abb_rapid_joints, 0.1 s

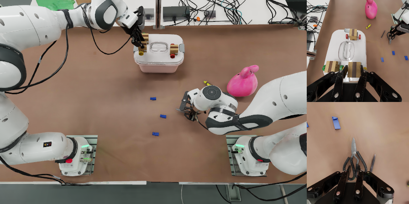R joints 34 4 21 -158 -7 162 -7, 211 -201 46, -1 0 -100, 93 -37 -1, 25. L joints 7 31 -44 -94 -1 129 60, 589 109 259, -3 -41 -91, -100 2 2, 43. Camera -8 36 932, 32 1 -95, -1 -100 -1
T_ROB_R: MoveAbsJ [34.2,3.5,20.9,-157.9,-6.8,162.0,-6.8], vmax, fine, tool0;
T_ROB_R: g_MoveTo 25.1;
T_ROB_L: MoveAbsJ [6.9,30.9,-44.4,-93.6,-0.5,128.6,60.3], vmax, fine, tool0;
T_ROB_L: g_MoveTo 43.4;

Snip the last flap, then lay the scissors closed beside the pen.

T_ROB_R: MoveAbsJ [28.9,-0.2,16.6,-161.1,-3.2,162.0,-10.8], vmax, fine, tool0;
T_ROB_R: g_MoveTo 0.4;
T_ROB_L: MoveAbsJ [6.3,33.6,-43.3,-96.1,0.4,134.3,61.8], vmax, fine, tool0;
T_ROB_L: g_MoveTo 3.8;
